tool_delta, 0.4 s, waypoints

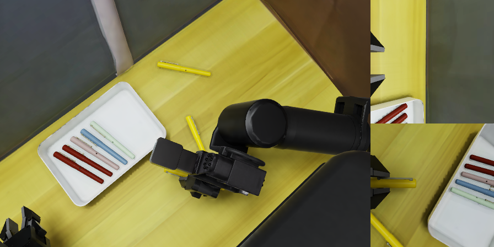R 6 772 56, -35 94 4, 30 7 95, 15. L -339 743 -35, -44 71 55, 78 -1 63, 31. Camera 857, 0 98 22, 100 0 0

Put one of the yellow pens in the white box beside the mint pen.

R528507496498501506493 L500510503500499499494
